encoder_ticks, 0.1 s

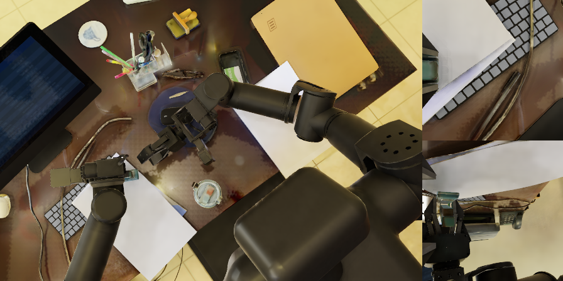R joints -37 -11 51 -59 68 -56 -7, 368 153 119, -4 98 -19, 10 19 98, 73. L joints -33 54 -59 -111 127 -24 89, 402 286 77, 13 24 -96, 88 -47 0, 33. Camera 168 66 1073, 14 -10 -98, -59 -81 0
1631,1920,2624,1377,2826,1406,1971,73,1673,2662,1372,781,3488,1774,3056,33

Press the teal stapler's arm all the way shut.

1625,1938,2629,1396,2835,1412,1965,72,1671,2662,1371,782,3487,1772,3055,0
